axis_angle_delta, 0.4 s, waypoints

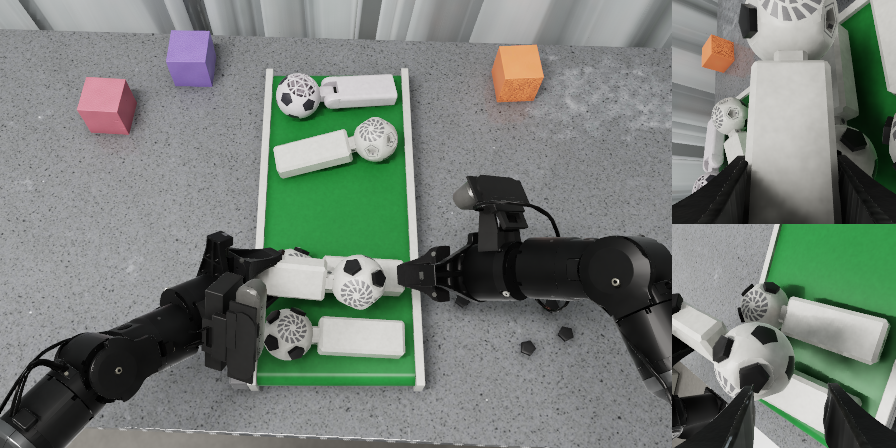R 255 -80 181, 22 68 -70, 30 -73 -62, 37. L 255 90 158, 56 -64 -53, -64 8 -77, 44. Camera -1 0 850, 42 2 -91, 3 -100 -1

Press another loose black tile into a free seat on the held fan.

right position: 3.2 -3.3 -5.3; rotation: -0.94 0.26 -0.21 15.5; gripper: 3.7
left position: 0.0 0.0 0.0; rotation: 0.81 -0.52 -0.26 0.1; gripper: 0.0
